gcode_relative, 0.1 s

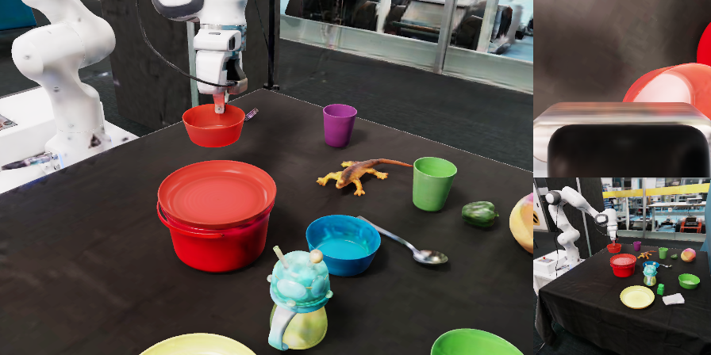R 429 68 143, 13 -21 -97, 48 -84 25, 2. Camera 1103 -588 530, -56 66 -51, 76 65 1

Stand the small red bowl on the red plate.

G91 G1 X17.7 Y-16.7 Z8.8 A0.0 B0.0 C0.0 S0.0
